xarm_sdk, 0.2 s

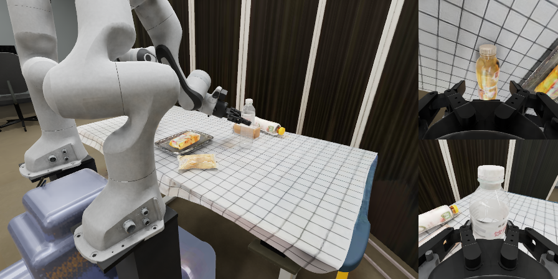R 565 -254 126, 47 -81 -35, -86 -50 0, 52. L 398 228 105, -32 -12 -94, 34 -94 0, 85. Camera -227 -675 411, 72 58 -39, 63 -78 0
right.set_servo_cartesian([565.5, -254.1, 126.1, 179.8, -69.2, -59.6])
right.set_gripper_position(524)
left.set_servo_cartesian([397.6, 228.2, 105.4, 179.8, 20.2, 20.0])
left.set_gripper_position(848)

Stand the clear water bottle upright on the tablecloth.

right.set_servo_cartesian([563.3, -263.7, 126.9, 180.1, -70.0, -60.7])
right.set_gripper_position(379)
left.set_servo_cartesian([397.6, 228.2, 105.4, 179.8, 20.1, 20.1])
